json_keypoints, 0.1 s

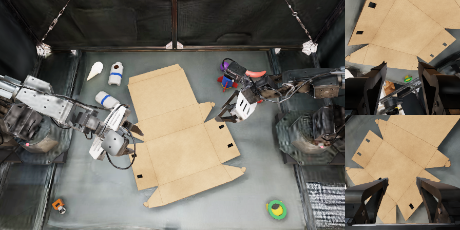R 30 -150 166, 1 64 -77, 79 -47 -38, 47. L -71 107 184, -6 -60 -79, 79 -51 33, 46. Camera -295 -15 828, 43 2 -90, 1 -100 -2
{"right": {"points": [29.5, -226.8, 258.8, 3.9, -134.5, 179.2, 56.8, -165.9, 153.7]}, "left": {"points": [-63.4, 179.7, 278.9, -44.5, 90.2, 194.4, -97.2, 124.2, 172.7]}}

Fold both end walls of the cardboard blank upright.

{"right": {"points": [32.5, -215.0, 257.3, 4.7, -132.0, 169.6, 48.8, -166.6, 144.4]}, "left": {"points": [-78.7, 164.6, 275.6, -57.1, 83.9, 183.9, -102.3, 121.9, 161.5]}}
